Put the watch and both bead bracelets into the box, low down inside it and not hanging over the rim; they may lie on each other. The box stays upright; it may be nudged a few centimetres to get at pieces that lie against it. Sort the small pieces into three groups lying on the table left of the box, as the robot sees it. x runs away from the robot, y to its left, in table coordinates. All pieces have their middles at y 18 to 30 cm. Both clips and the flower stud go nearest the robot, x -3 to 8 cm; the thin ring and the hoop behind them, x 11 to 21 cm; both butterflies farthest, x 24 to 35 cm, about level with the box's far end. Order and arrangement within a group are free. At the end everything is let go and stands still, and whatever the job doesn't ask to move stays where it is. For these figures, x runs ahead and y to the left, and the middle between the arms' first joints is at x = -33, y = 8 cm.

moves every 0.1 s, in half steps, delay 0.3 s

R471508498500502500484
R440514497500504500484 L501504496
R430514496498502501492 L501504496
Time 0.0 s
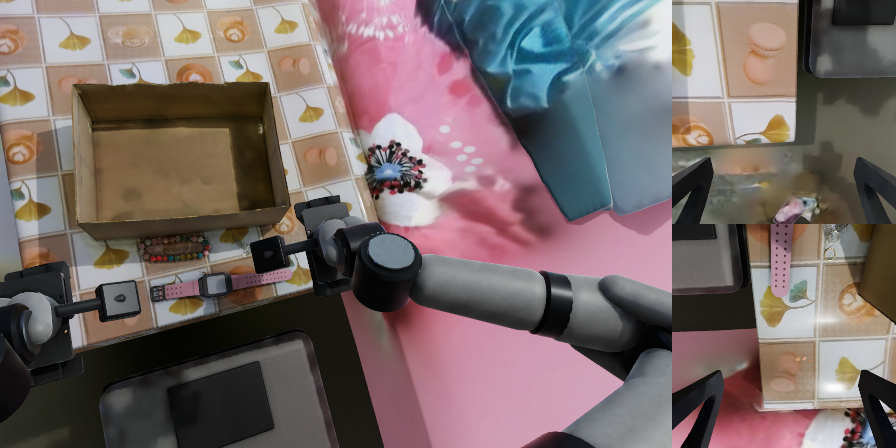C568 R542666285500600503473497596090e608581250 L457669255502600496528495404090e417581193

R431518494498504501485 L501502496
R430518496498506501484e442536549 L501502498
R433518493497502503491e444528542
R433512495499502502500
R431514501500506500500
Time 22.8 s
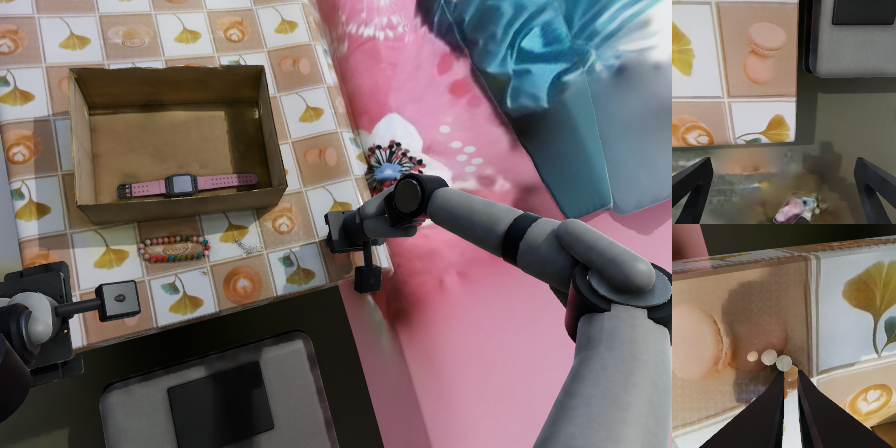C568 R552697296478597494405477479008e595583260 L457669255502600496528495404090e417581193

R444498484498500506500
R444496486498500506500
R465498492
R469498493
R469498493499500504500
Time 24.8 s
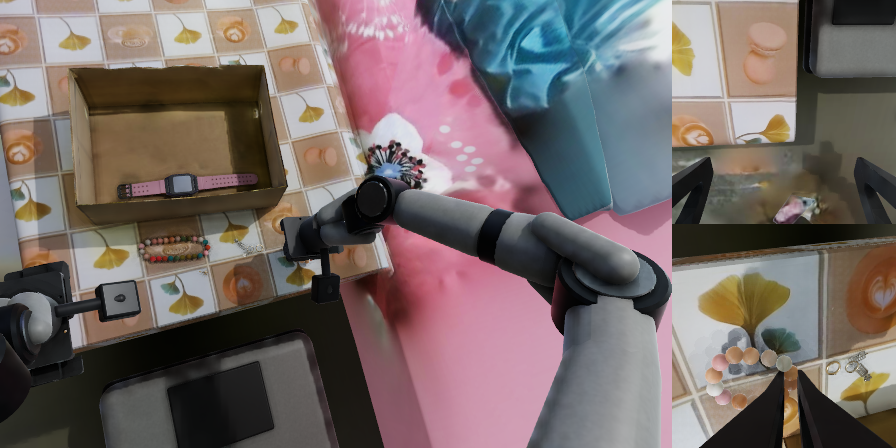C568 R534693291472596491407471479008e592583262 L457669255502600496528495404090e417581193

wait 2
R528500512501498502500
R553498526
R574500539504498501500
R548498529
R541500523502498501500
R552500528499496502500
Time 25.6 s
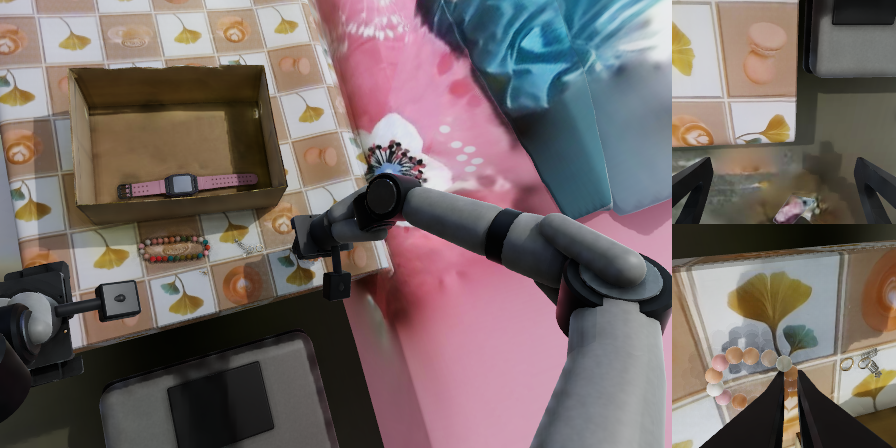C568 R543693295472596491407471478008e593582261 L457669255502600496528495404090e417581193

R568500539502496501500
R543500523
R541508518501498502500
R551516525
R562520531502498501500
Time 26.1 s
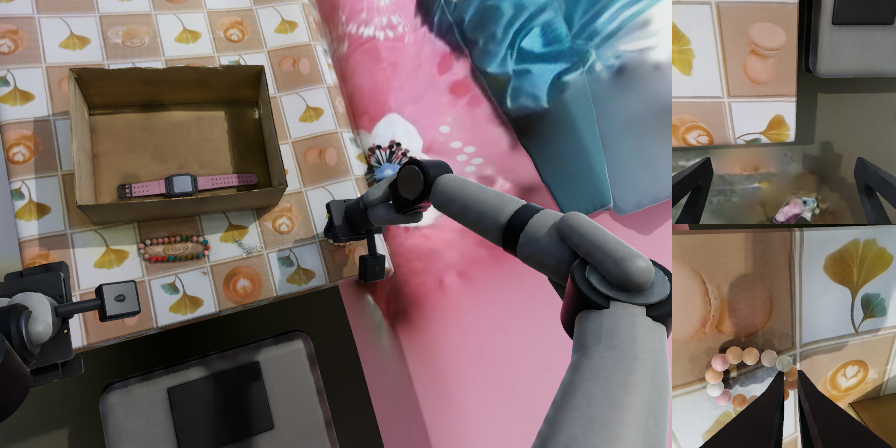C568 R555692302473596492407472476008e594583260 L457669255502600496528495404090e417581193

R536520513
R506520502e508526502
R486514498e508524500
R488510492497498503500
R486508485
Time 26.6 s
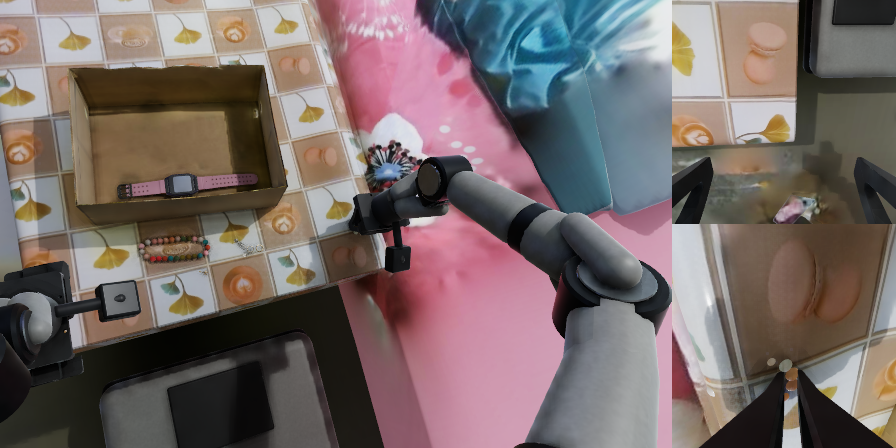C568 R564695306471596493408471474008e595586261 L457669255502600496528495404090e417581193

R469506485
R454502486499498502500
R449500489501498504500
R453502488e502510501
R455502484499500504500e502510501
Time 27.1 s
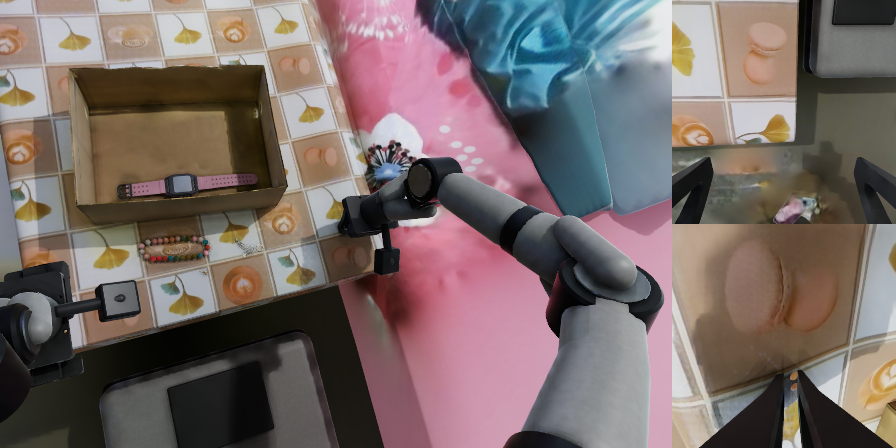C568 R558696304470595491409469474008e595588261 L457669255502600496528495404090e417581193

R453502484497500503500
R458504486496500501500
R453502482
R450502479495498503500
R452500480
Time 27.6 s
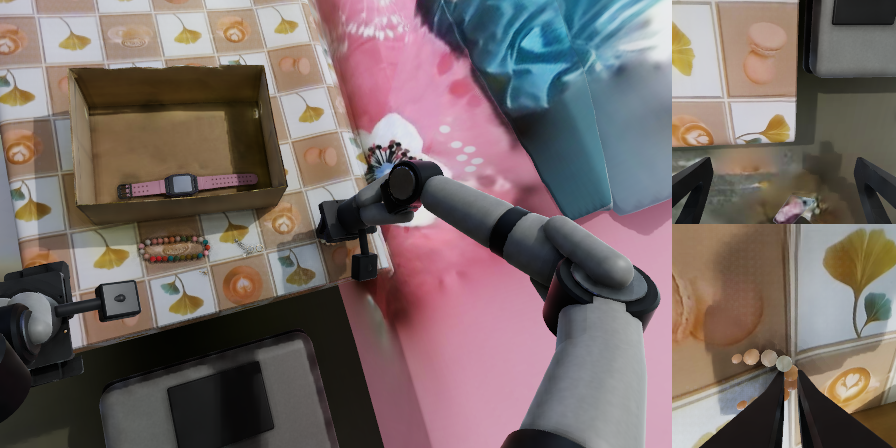C568 R548697301469595490409467474008e595589261 L457669255502600496528495404090e417581193

R456500479498498501500
R471500485
R476502489
R478502489499500502500
R475502486
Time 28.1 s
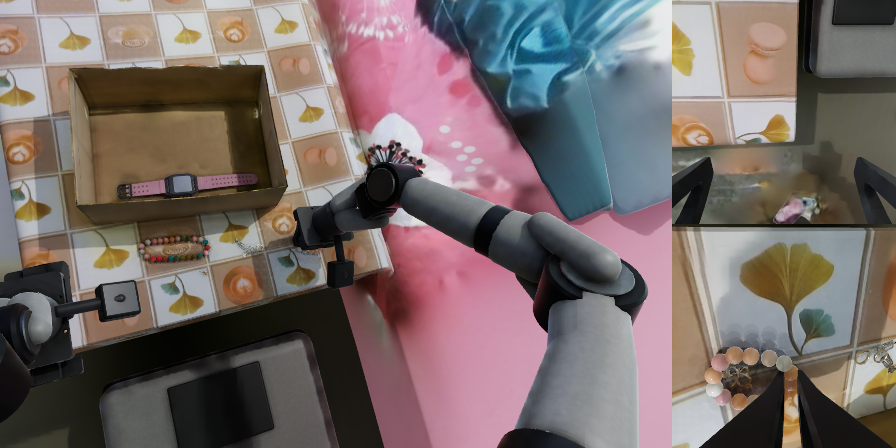C568 R538696296468594486410465474008e593590263 L457669255502600496528495404090e417581193

R482502491
R491502495
hold
R501488502
R503476503
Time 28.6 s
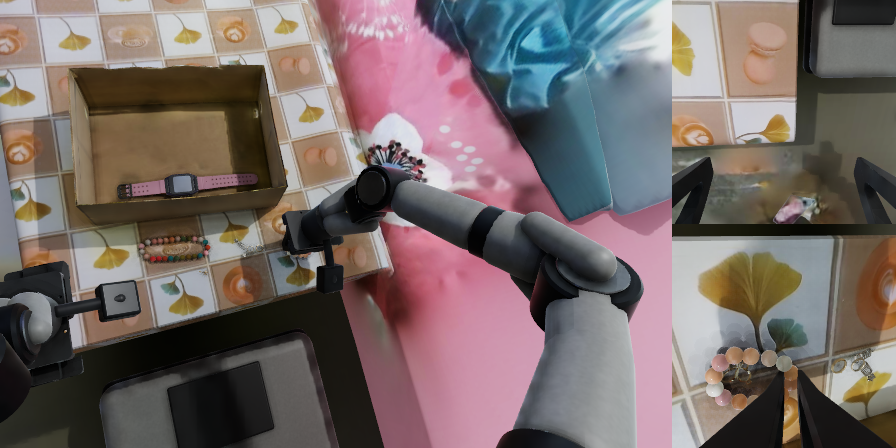C568 R534696294467593486410464474008e592589263 L457669255502600496528495404090e417581193

R501480504
R504494501
hold
R501502496
R501502496
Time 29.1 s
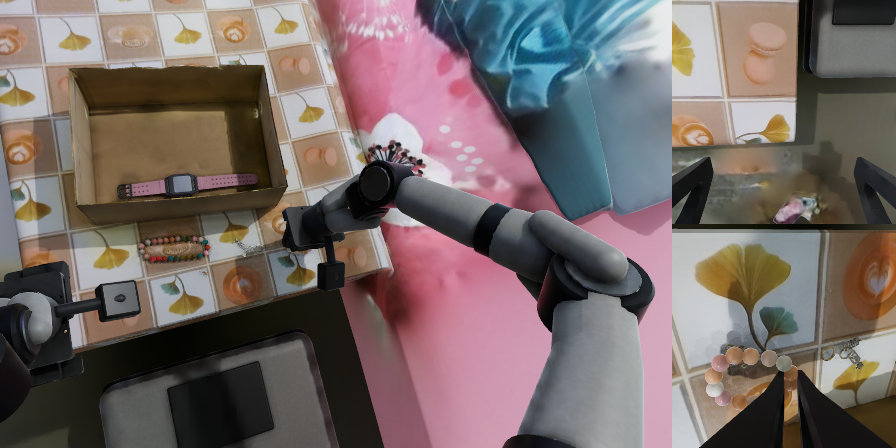C568 R534693295466593487410464474008e593588263 L457669255502600496528495404090e417581193

R501502496
R501502496
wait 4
R525500516
R551498534501498502500
R569500548506496502500
R546496536
R537496532
R547496537503498505500
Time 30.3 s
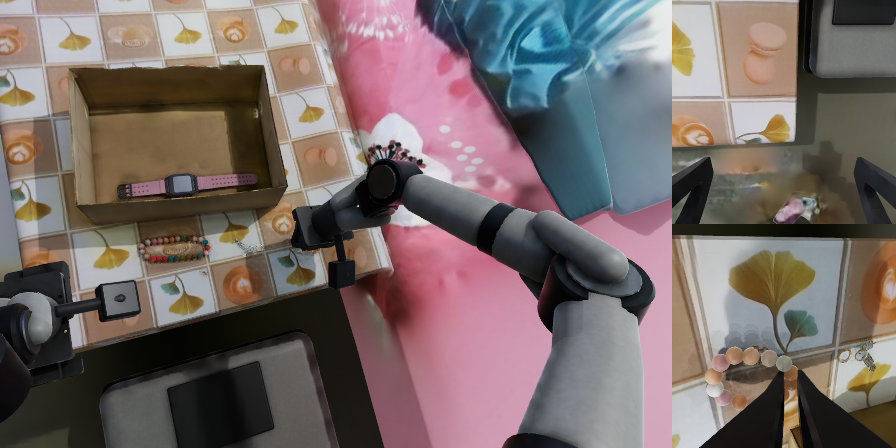C568 R542693298467593486411464472008e593588262 L457669255502600496528495404090e417581193

R564498552505496504500
R543498529
R540508528
R538512532503496505500e503534503
R555518541e505540504
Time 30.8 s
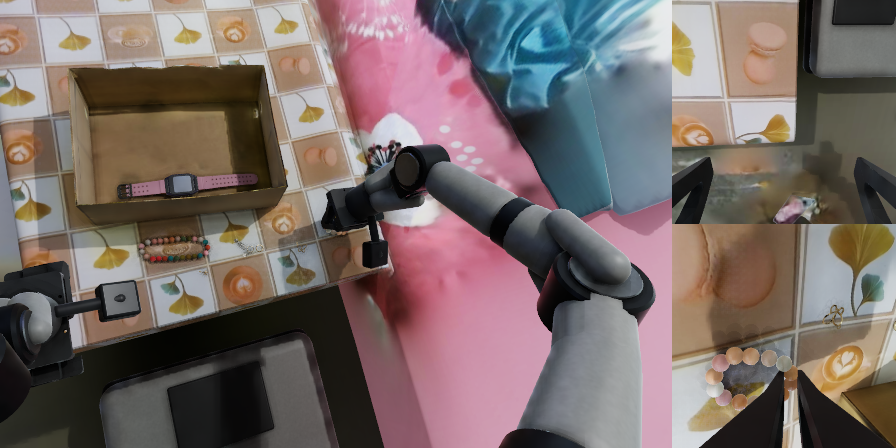C568 R555693307467594488411465470008e594590262 L457669255502600496528495404090e417581193

R539522516
R517524499
R492514498
R484504499
R476502495499500504500e512516493
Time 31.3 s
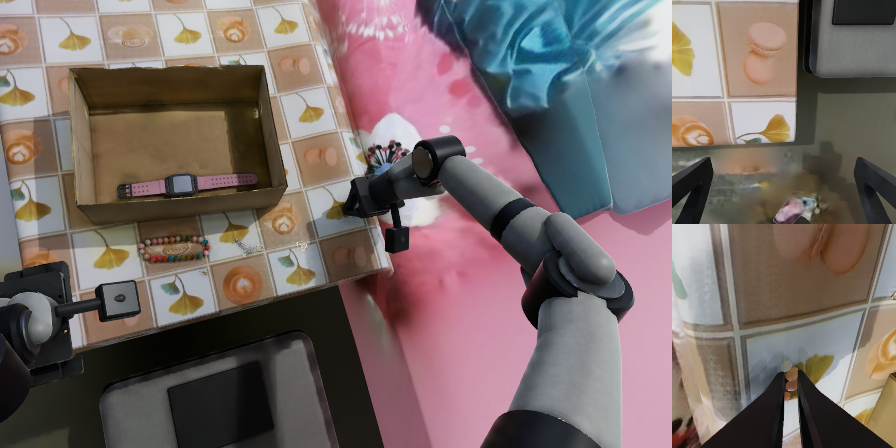C568 R563696312465593489412464468008e594595263 L457669255502600496528495404090e417581193

R462500493e515518492
R456504485
R459504484499500504500
R460500488
R458502488498500501500
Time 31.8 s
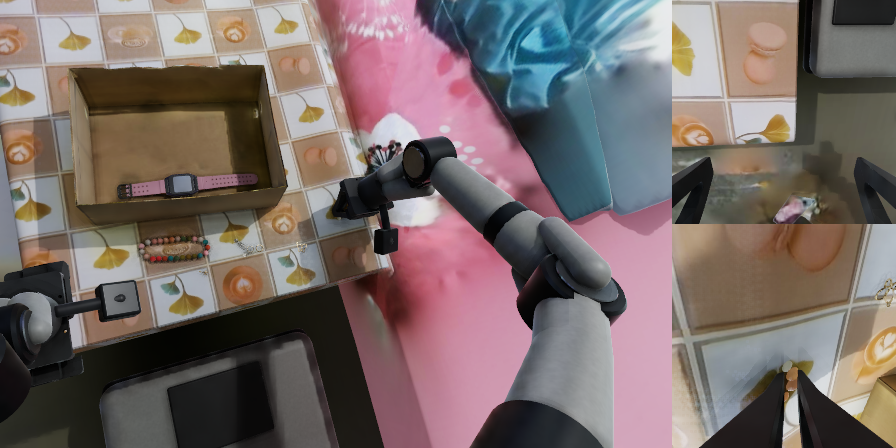C568 R555697311463592488413462468008e595598263 L457669255502600496528495404090e417581193

R458502488496498501500
R456500487496498501500e494518505
R456500481494498500500e495518503
R457500477492498500500
R466500475
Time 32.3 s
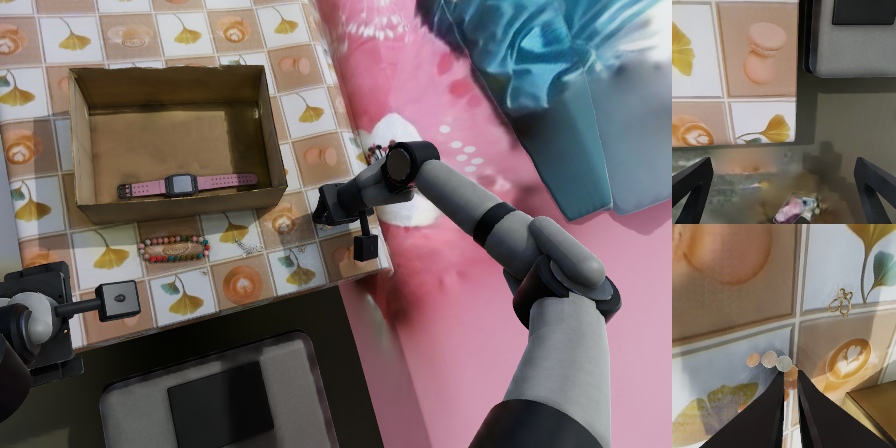C568 R546697307463592486414460468008e594599263 L457669255502600496528495404090e417581193

R462498474499498504500
R476500482
R483500495503502503500
R483500495
R476498491503502503500
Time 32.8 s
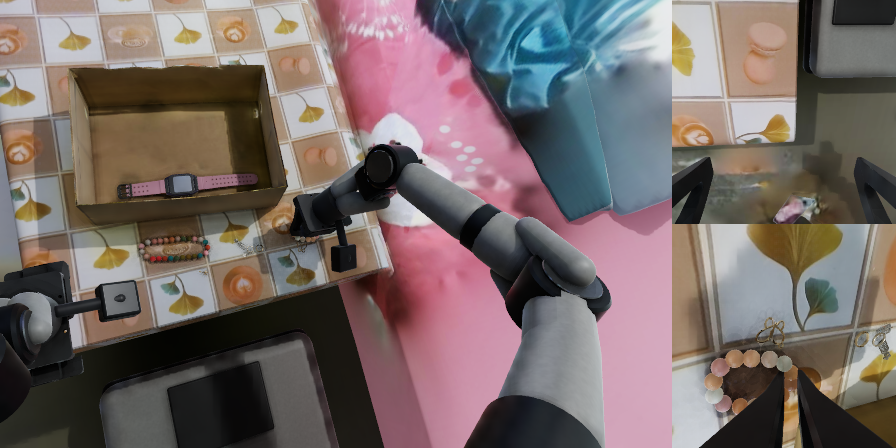C568 R536697301461590481415457469008e594600263 L457669255502600496528495404090e417581193

R483498495
R497498503
R507500506
R506486508
R506472508
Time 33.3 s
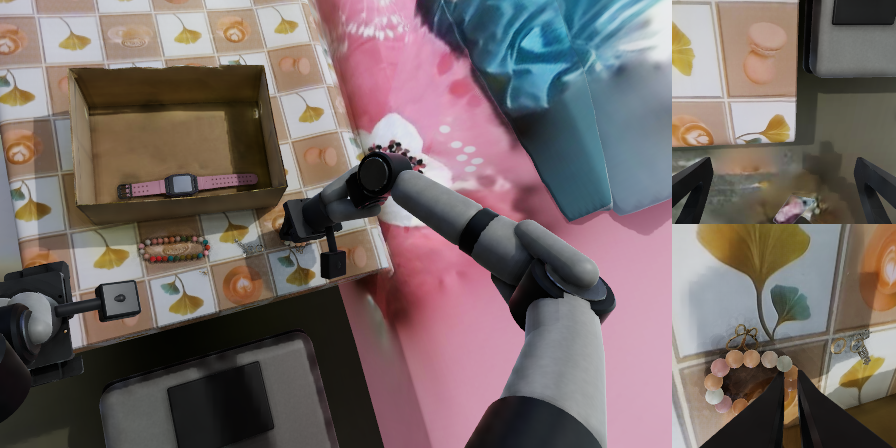C568 R533697299460590483415457469008e595600263 L457669255502600496528495404090e417581193

R502476507
R500488506
hold
hold
hold
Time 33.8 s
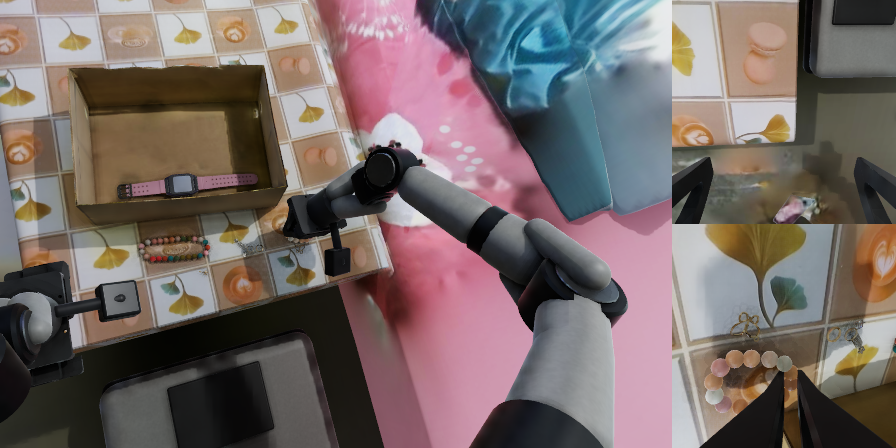C568 R534693300460590484415457469008e597597262 L457669255502600496528495404090e417581193

R529500494
R558498486499502502500
R580498484500506500500
R561502491
R553498491
R555496489503502505500
R575498485501506502500
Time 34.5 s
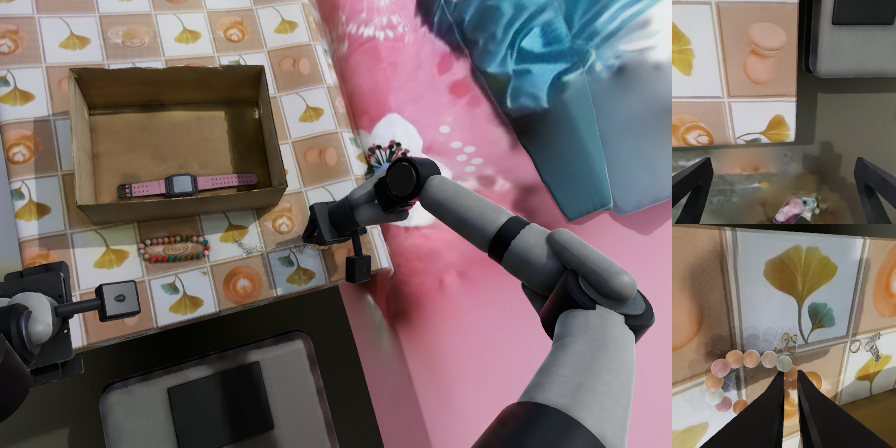C568 R546693297461591484414458472008e601594258 L457669255502600496528495404090e417581193

R562500489
R553506489
R553510489501502502500
R567518484
R547520489e517512484
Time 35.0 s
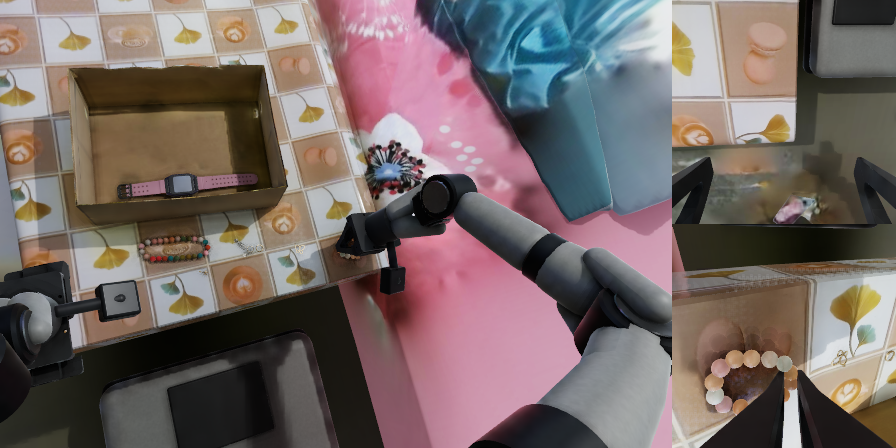C568 R559692294459590486414456473008e607591253 L457669255502600496528495404090e417581193

R519520499e511520493
R498512499
R490506497499498502500
R473500498501500504500
R461500493
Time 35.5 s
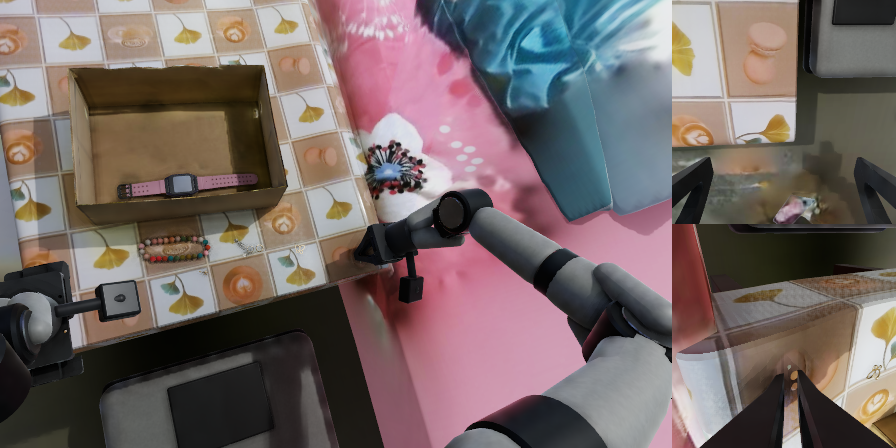C568 R568697291458590486414456476008e610592250 L457669255502600496528495404090e417581193

R453500488
R453500490
R455500491501498504500e502514499
R454500493e502516499
R457502489
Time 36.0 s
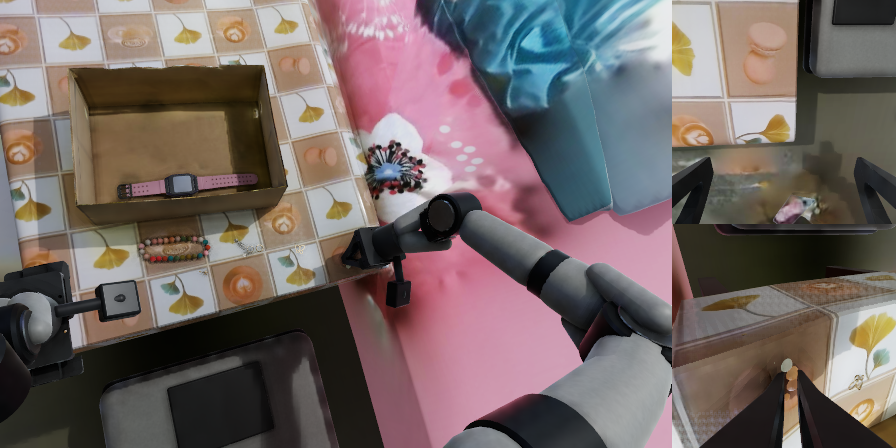C568 R560697289457589485414455476008e609593250 L457669255502600496528495404090e417581193

R458502488499502502500
R456500487
R453500490501500504500
R455500491
R454500493
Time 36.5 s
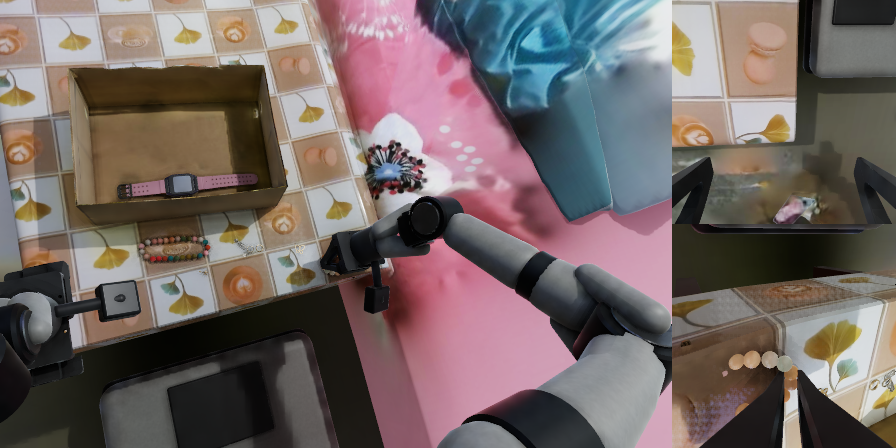C568 R550697286455588485415453476008e609595251 L457669255502600496528495404090e417581193

R453498490499500504500
R454498493
R471498500
R487496502
R500494506
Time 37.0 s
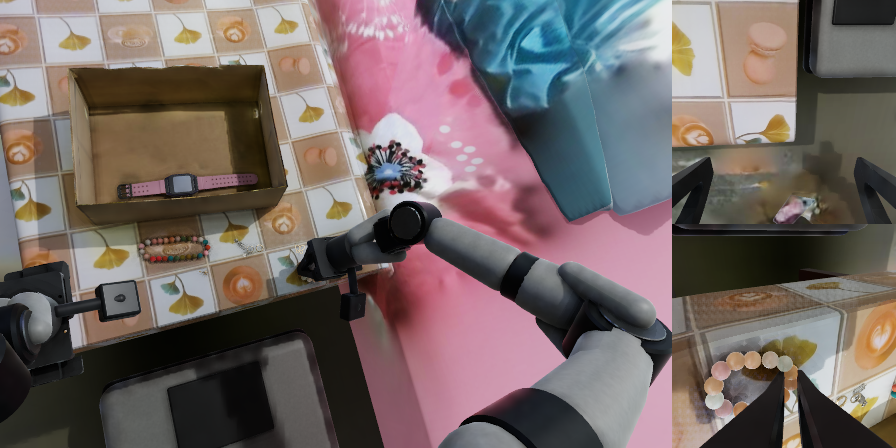C568 R540697283454587484416451476008e608597252 L457669255502600496528495404090e417581193

R501484511
R501474511
R501478517
R499488518
R497496516
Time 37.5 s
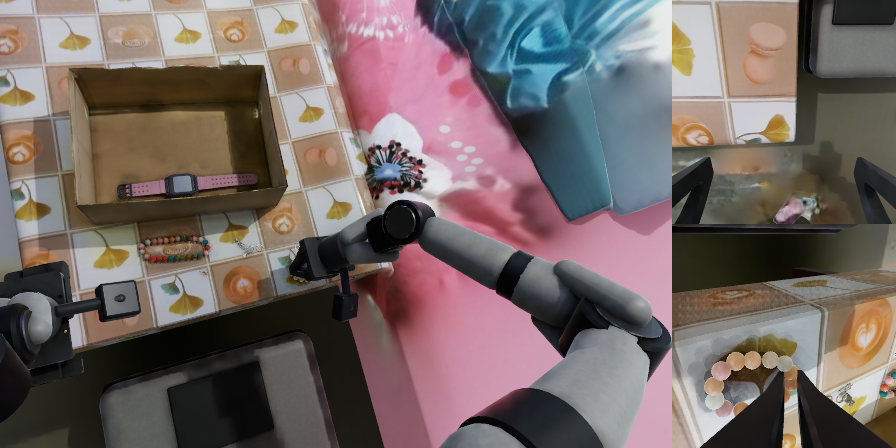C568 R538695283453587484417450476008e607597252 L457669255502600496528495404090e417581193

R499496518
R498494522
R498494522
R497496518
R500496515
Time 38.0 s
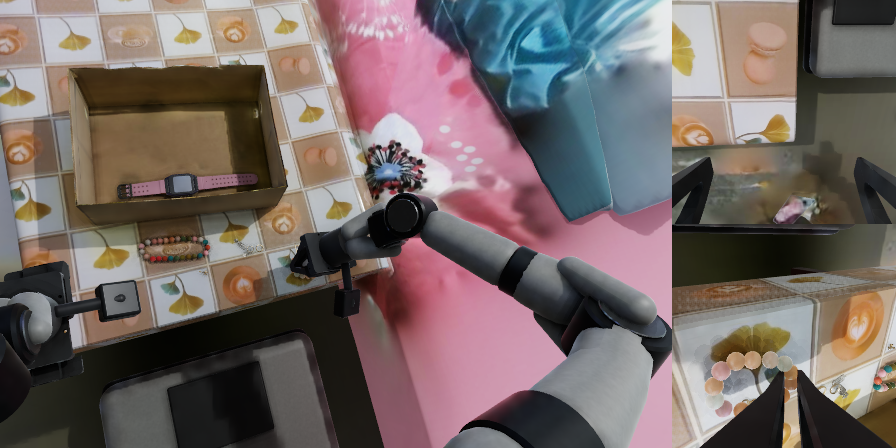C568 R537693285453587483417450476008e607596253 L457669255502600496528495404090e417581193

R501498511
R501498511
R501498511
R501498511
R500498506
R501498504
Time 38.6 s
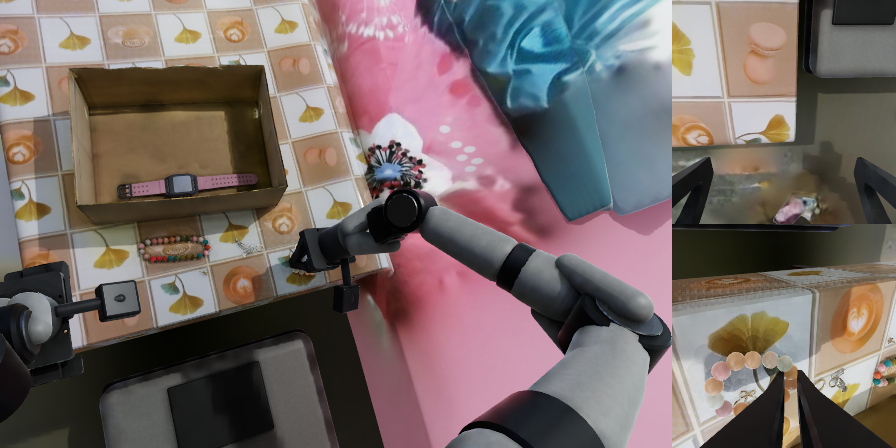C568 R537693286453587484417450476008e607597254 L457669255502600496528495404090e417581193

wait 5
R527500514
R552498528
R565500536
R568502532
R567502528498500501500
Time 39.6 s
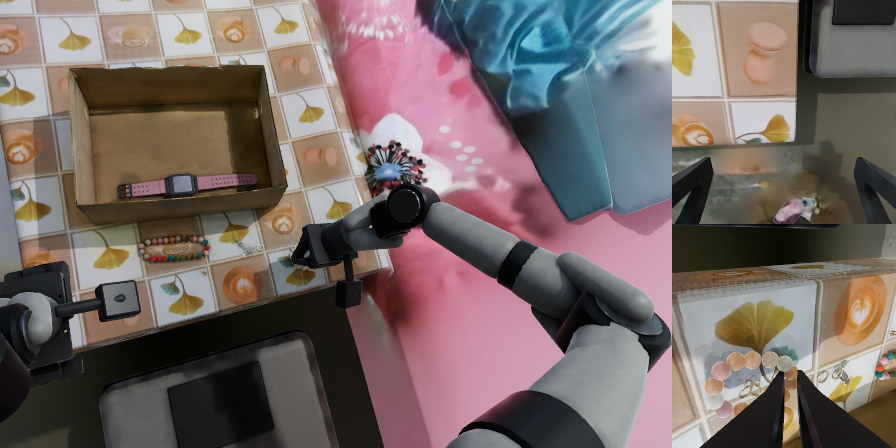C568 R541692290453587484417450475008e606596254 L457669255502600496528495404090e417581193

R565502527
R562512529496500501500
R562520529
R550522521
R520522504e501540496
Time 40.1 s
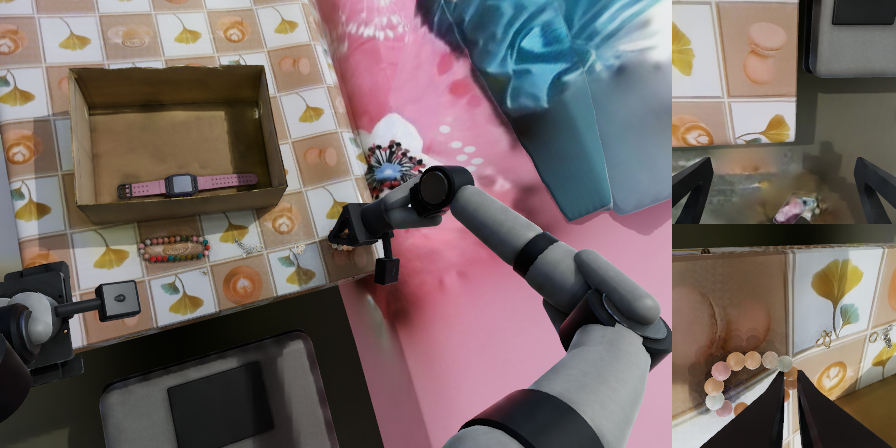C568 R558692300453587485417450476008e607598254 L457669255502600496528495404090e417581193

R502522494e504538493
R492522483
R492518479496496501500
R472508481
R456502479
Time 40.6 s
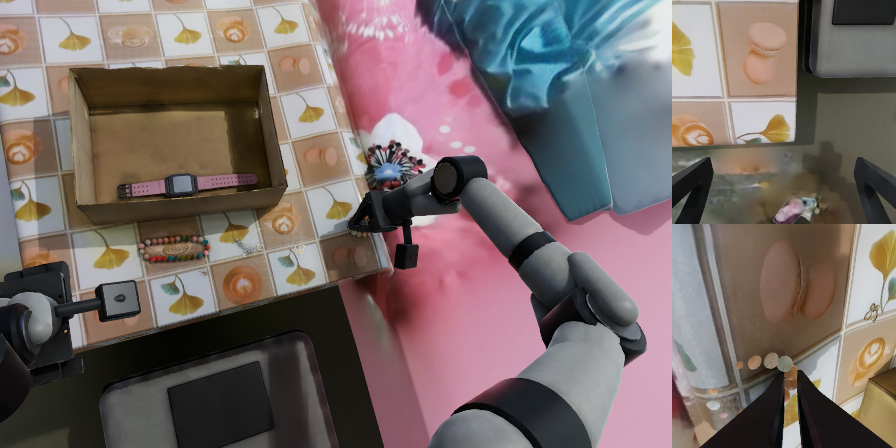C568 R565695304452586485417449477008e606604254 L457669255502600496528495404090e417581193

R448502472497498503500e507512492
R453502476e507516492
R458504473
R461506470498500501500
R456504472
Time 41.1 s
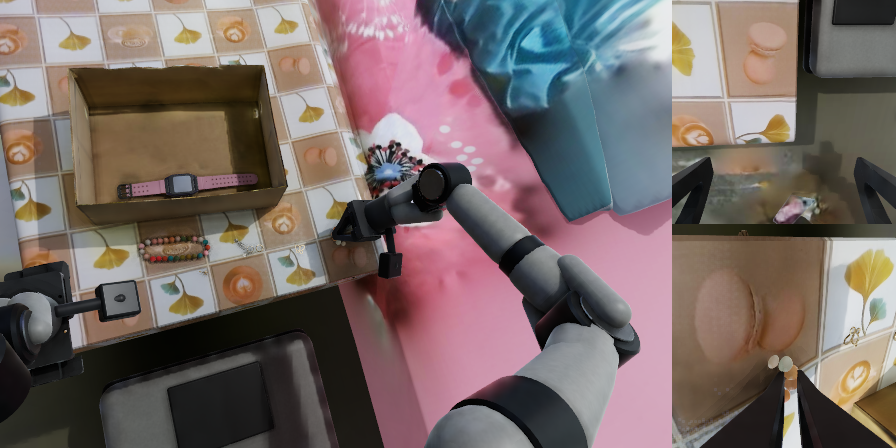C568 R555696301451585483418448476008e606605254 L457669255502600496528495404090e417581193

R453504476501500504500
R452502478
R452502480
R452504478
R451500481501498504500
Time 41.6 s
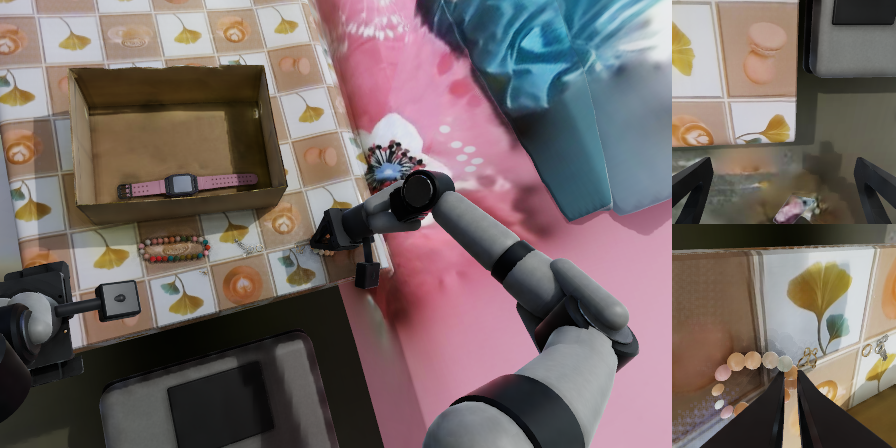C568 R545696295449584483419446477008e607607253 L457669255502600496528495404090e417581193

R463498485
R486498492
R500500494
R501488498
R499476502
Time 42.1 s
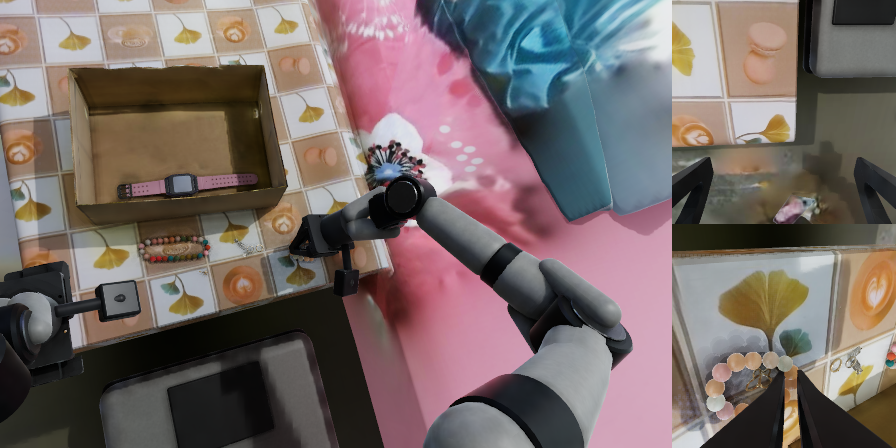C568 R537696292448584483419446477008e606607253 L457669255502600496528495404090e417581193

R498478508
R496490507
R494498505
R496500505
R497498510
